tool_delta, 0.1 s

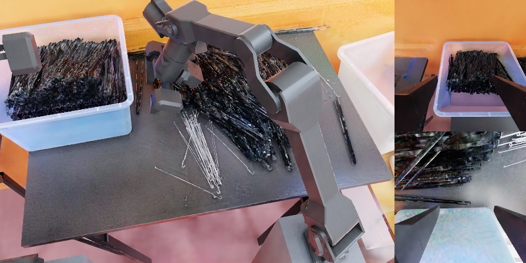R -116 656 505, -46 88 -9, 17 -1 -98, 86. L -357 438 422, -16 66 74, 98 1 20, 86. Camera 708, -1 85 52, 100 1 0

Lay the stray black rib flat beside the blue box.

R495498509500500499455
